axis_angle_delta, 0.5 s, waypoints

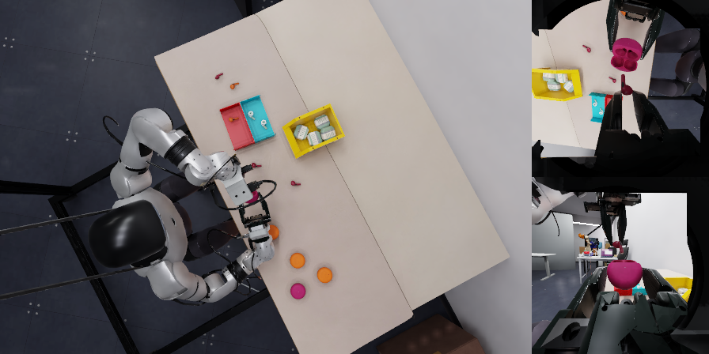R 258 -27 154, 15 95 26, 99 -16 3, 49. L 252 37 204, 13 -15 -98, -99 -6 -12, 15. Camera 290 -60 1077, 3 8 -100, 92 -40 0

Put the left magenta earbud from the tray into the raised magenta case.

right position: 0.0 0.0 0.0; rotation: 0.31 0.52 -0.79 0.2; gripper: 0.6
left position: 0.3 -1.7 0.3; rotation: 0.43 0.16 -0.89 10.3; gripper: 0.9
